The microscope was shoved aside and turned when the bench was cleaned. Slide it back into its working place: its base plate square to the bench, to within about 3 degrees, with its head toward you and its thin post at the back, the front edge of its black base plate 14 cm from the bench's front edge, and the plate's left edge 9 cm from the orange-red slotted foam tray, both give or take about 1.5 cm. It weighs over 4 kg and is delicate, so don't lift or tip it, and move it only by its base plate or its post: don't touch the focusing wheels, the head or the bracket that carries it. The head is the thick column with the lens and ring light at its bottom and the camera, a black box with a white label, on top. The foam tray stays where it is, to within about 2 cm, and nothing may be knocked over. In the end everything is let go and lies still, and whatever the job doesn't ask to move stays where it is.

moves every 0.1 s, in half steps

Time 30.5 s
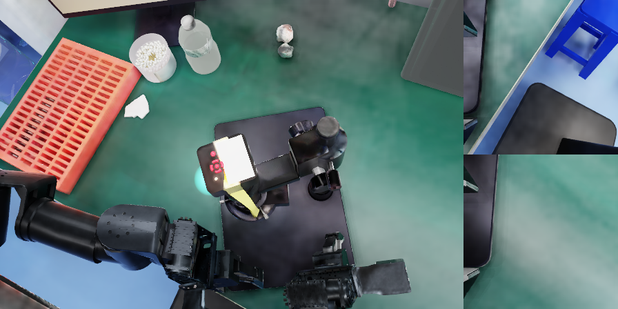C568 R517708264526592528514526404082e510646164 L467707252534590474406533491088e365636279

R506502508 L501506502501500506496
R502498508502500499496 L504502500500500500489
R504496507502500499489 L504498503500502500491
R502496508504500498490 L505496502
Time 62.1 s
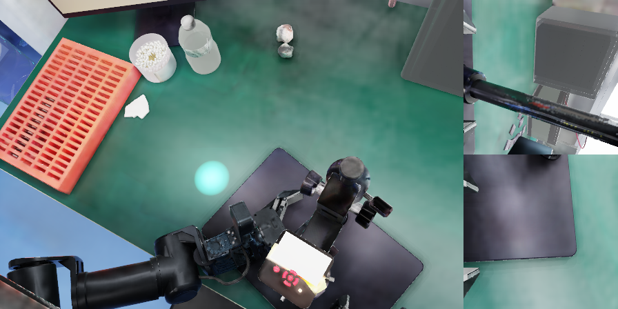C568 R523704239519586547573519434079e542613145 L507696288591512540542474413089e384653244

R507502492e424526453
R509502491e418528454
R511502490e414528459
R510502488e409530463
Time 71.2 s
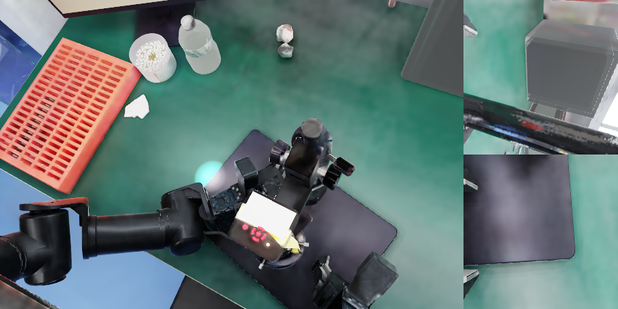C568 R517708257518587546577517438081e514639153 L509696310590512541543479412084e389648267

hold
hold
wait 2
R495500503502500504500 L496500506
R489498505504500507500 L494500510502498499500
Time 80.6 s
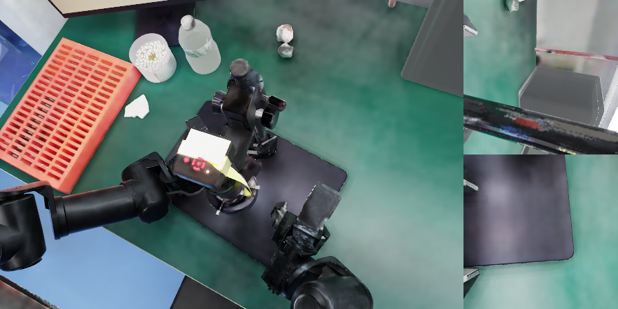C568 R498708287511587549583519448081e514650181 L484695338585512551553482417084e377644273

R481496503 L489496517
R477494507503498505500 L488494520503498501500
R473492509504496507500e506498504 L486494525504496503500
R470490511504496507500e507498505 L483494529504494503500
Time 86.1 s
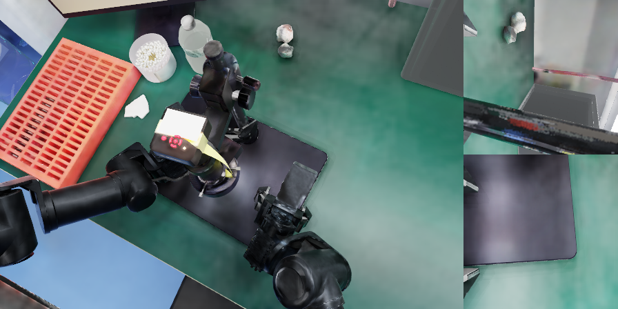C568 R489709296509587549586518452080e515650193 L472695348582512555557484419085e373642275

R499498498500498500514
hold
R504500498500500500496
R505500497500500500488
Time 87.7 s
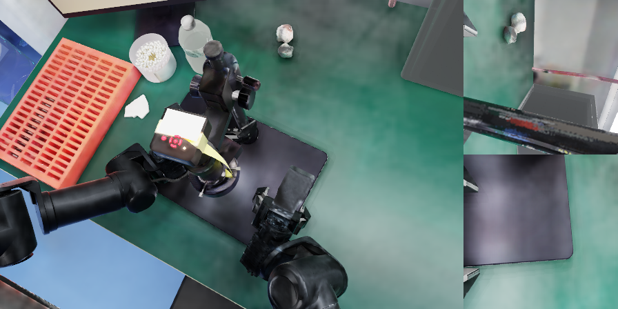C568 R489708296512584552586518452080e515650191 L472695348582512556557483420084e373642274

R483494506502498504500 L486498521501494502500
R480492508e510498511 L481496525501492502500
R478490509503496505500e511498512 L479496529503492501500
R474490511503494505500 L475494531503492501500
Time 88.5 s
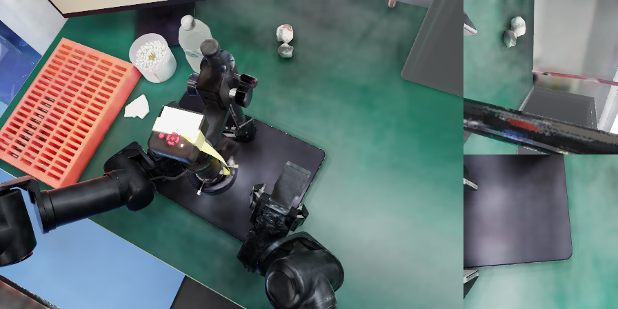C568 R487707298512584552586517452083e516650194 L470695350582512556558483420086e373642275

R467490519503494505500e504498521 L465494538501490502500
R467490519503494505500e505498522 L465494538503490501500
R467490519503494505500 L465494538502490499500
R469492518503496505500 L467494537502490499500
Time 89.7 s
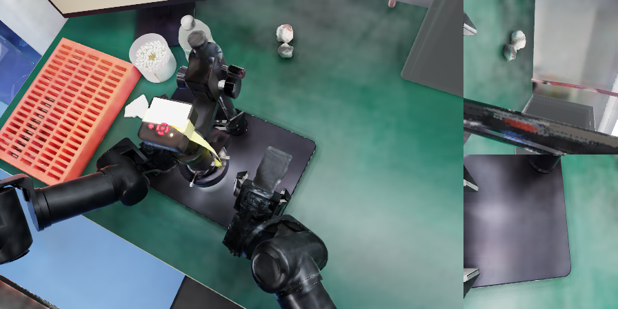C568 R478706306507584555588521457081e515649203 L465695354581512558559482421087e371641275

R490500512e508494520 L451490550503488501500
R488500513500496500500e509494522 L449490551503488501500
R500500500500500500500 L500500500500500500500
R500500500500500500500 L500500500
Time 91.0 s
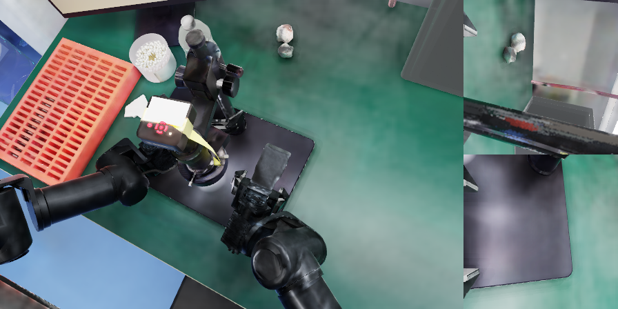C568 R477704306505585553588521457081e517649204 L464695355580512559560483422085e371641275

R540502464 L501502497
R530514467
R517522476
R501520488
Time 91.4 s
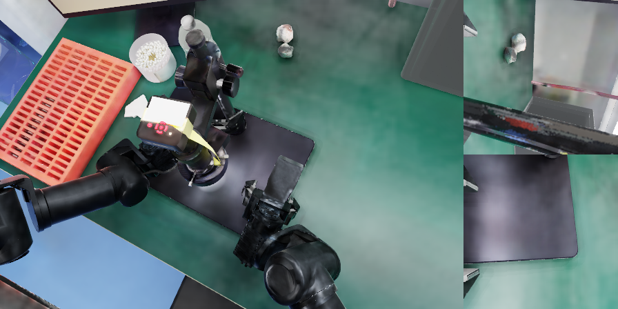C568 R483706300505585553588521457081e521648199 L464695355580512559560482422084e371641275

R492516497
R487506505 L498500501
R486498507 L494500505501498502500
R487492509501500502500 L490498512
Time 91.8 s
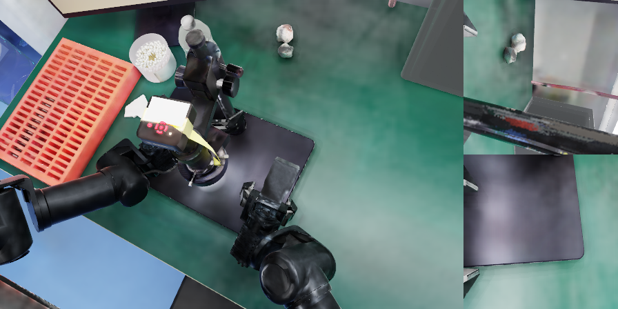C568 R481709300506585552588520456081e519649199 L464695355580512559560482422084e371641275

R480490510505498504500 L486496516503496501500
R477488512505498504500 L482496523
R472486512505498506500e504498512 L480494526503494501500
R471484513504496507500e503498514 L474494529501492502500
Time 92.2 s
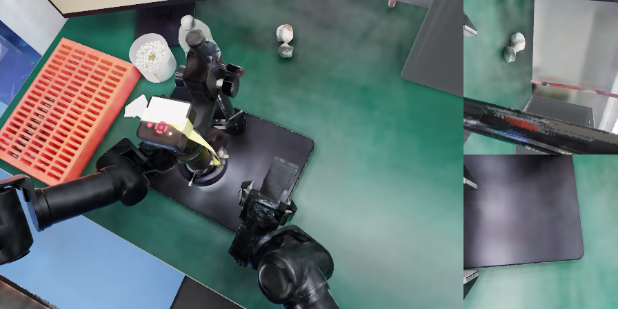C568 R481709300507585552587520456084e519649200 L464695355580512559560483422085e371641275

R467482515504494507500 L472494532501492502500
R466482517505496506500 L470494533503492501500
R465482520506496508500 L468494534503492501500
R464484521505496509500 L465494536503492501500
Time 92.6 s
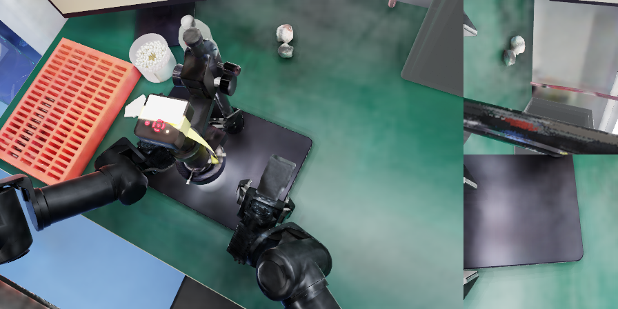C568 R480708302507585552588520457085e519648201 L463695356580512559560483422085e371641275

R462484522504496507500 L465494536501492502500
R460482523504496507500 L464494539501490502500
R459482521504496507500 L464494539503490501500
R461482520505496506500e499496521 L465494536503492501500
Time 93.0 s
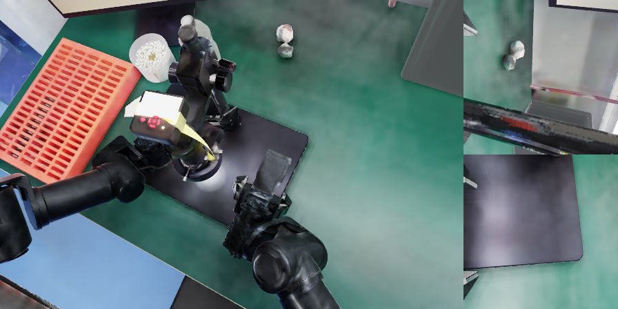C568 R478708304507585552588520457085e518649204 L461695358579512560561483423086e371641276

R463484519506496508500e501496520 L466494535501492502500
R469484514504494507500 L473494530501492502500
R473484509504496507500 L477494525501494502500
R479488506504498507500 L481496521
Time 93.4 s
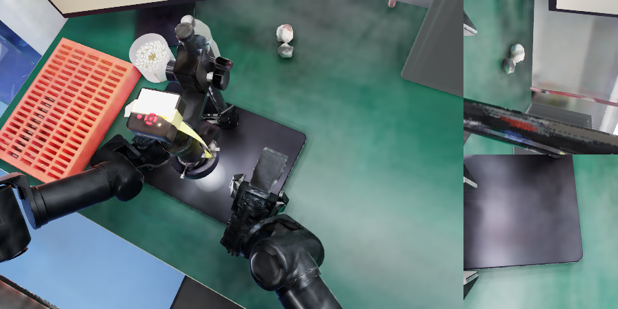C568 R477708305506585552588520458085e519648206 L460695359579512560561483423086e370640276

R483490506503498505500 L485496514
R487490505 L488496511500496500500
R490492503502498504500 L493498508
R494494501 L496500505
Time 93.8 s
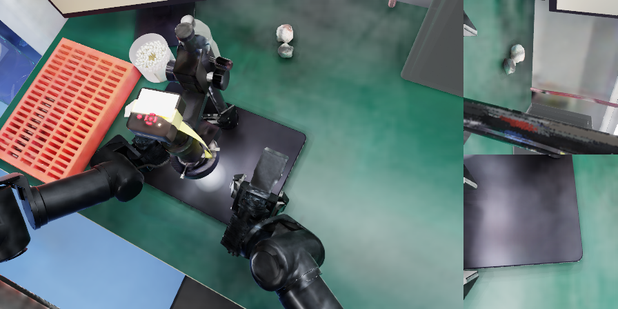C568 R477708305506585552588520458084e519648206 L459695359579512561562483423086e370640276

R498496501501500502500 L498500501500500500500
R498496501
R496496502
R496496502e509496504 L497500504
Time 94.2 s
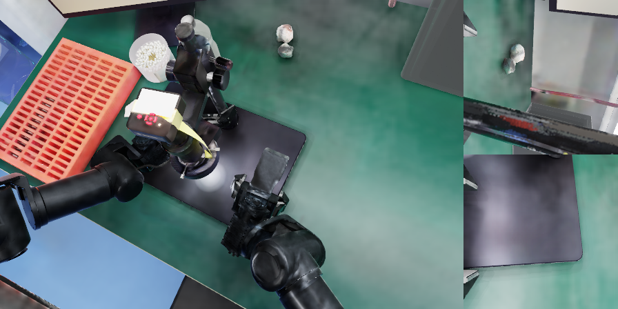C568 R477708305506585552588520457083e519648206 L460695359579512560562482423085e370641276

R496496502e509496504 L497500504
R496496502 L496500502
R496496502
R496498502
R496498502
R496498502
R496498502
R496498502
R496498502
R496498502
R496498502
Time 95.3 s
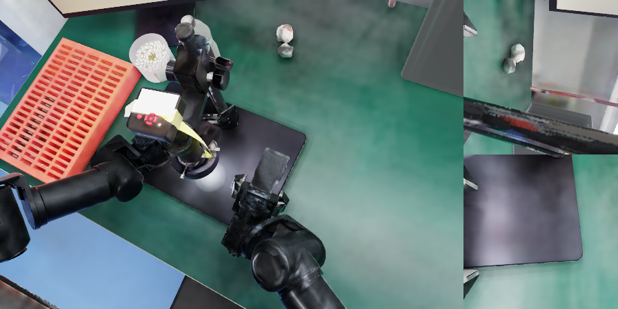C568 R477708305506585552588521457083e520647206 L460695359579512560561482423085e370640276

R502496499501500502514 L495500494
R506492495 L491500487
R520486486 L475502473
R536484477498502496496 L462504461
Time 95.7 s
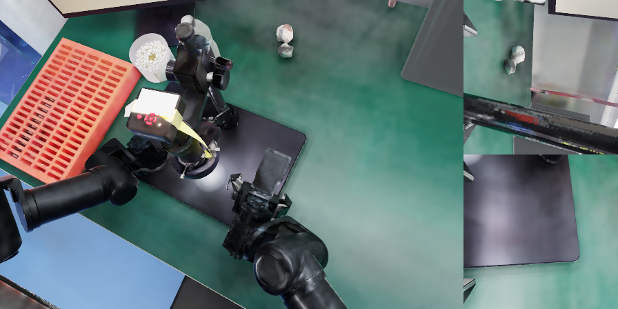C568 R478705303504584553588523458096e522647204 L456695356579512561562483423084e366639274

R538476474498502496504 L446506460
R535470471 L439502464
R527478477 L456500471
R524476477498502496505 L458496479499504498511
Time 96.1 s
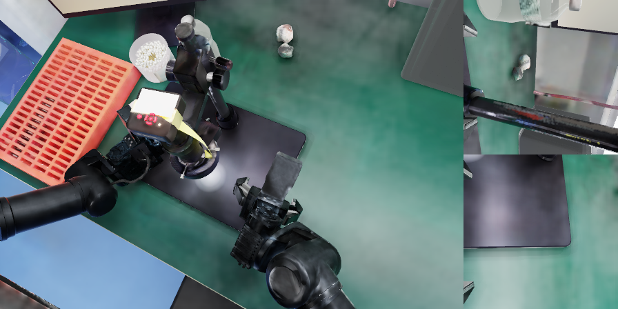C568 R482698299504584553588522458100e527645200 L444695351578512561562483424085e356636271

R522468473 L448488486499504498511
R522474477 L451492492500502500508
R520480481 L466486495500502500511
R518482482 L474484498499502498509
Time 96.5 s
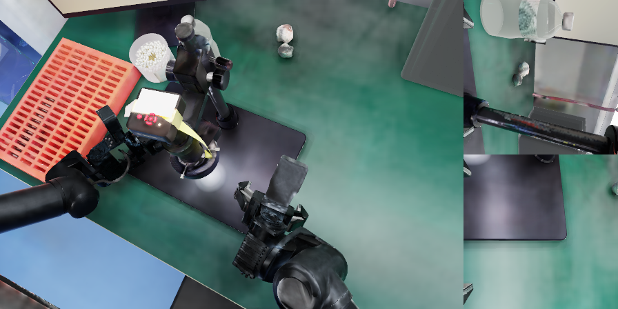C568 R484692296504584553588522458103e530644197 L434692351578512561562483423099e350633270

R517482485 L477482498499502498507e479488490
R515486486 L484488495
R513492486 L487492496
R511498490 L494496496
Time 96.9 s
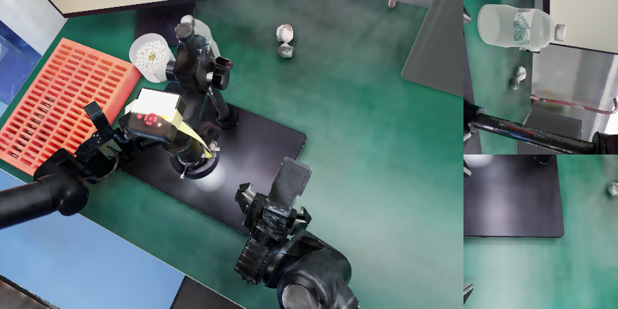C568 R485689294504584554588522458103e532643196 L429689352578512561562483424103e346630269

R512492489 L492488497
R513486486 L487480497
R512492489 L491488496
R510502493 L503498492
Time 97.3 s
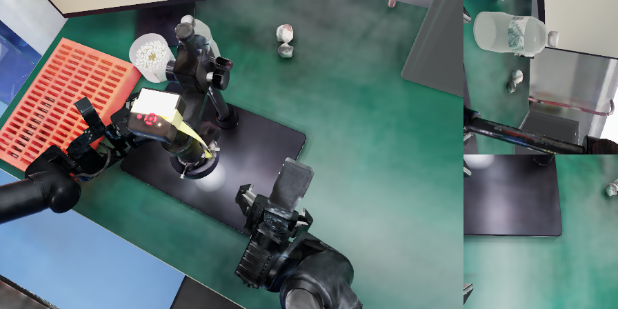C568 R486686293504584554588522458103e533643195 L426686353578512561562483424103e344628270

R509506495 L508502489
R509504495 L507502492
R509504495 L507504492
R505504497 L507502492
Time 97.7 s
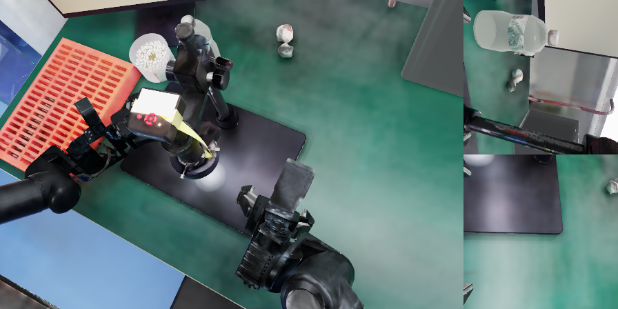C568 R487687292505585553588522457103e533643195 L426686353579512561562483423103e344627270

R504502498 L505502493
L504502495
L503502496
hold
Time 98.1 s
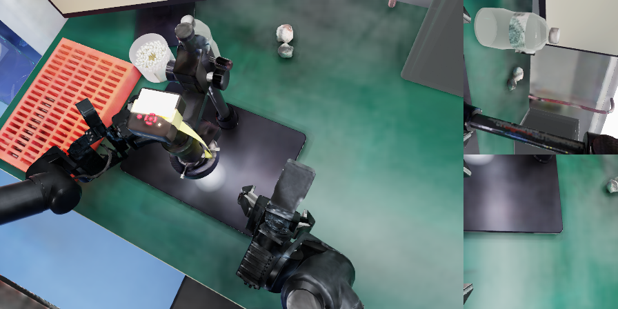C568 R487687292505585553588521457103e533643195 L427686352579512560561482423103e344628269

hold
hold
hold
hold
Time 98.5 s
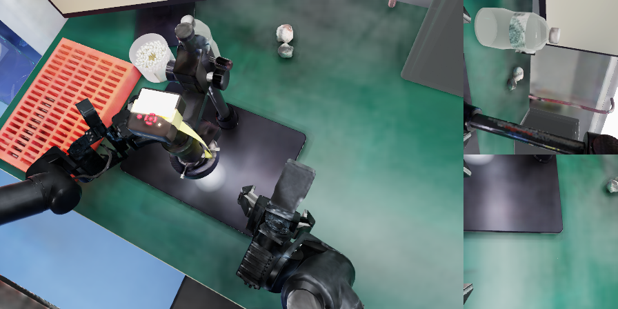C568 R487687292505585553588521457103e533643195 L427686352579512560561482423103e344628269

hold
hold
hold
hold
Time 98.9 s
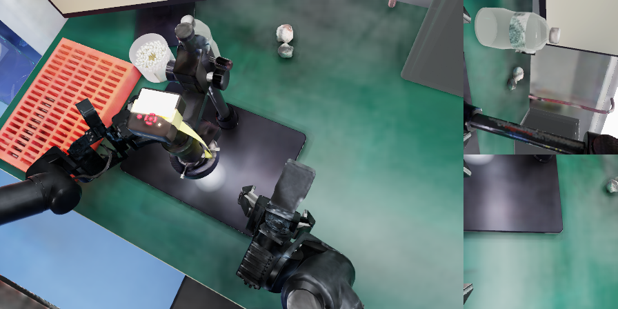C568 R487687292505585553588521457103e533643195 L427686352579512560561482423103e344628269

hold
hold
hold
hold
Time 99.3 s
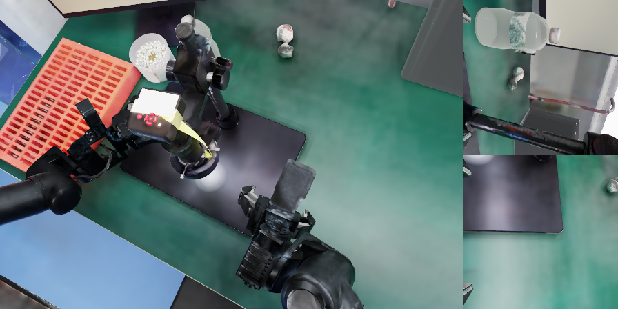C568 R487687292505585553588521457103e533643195 L427686352579512560561482423103e344628269

done
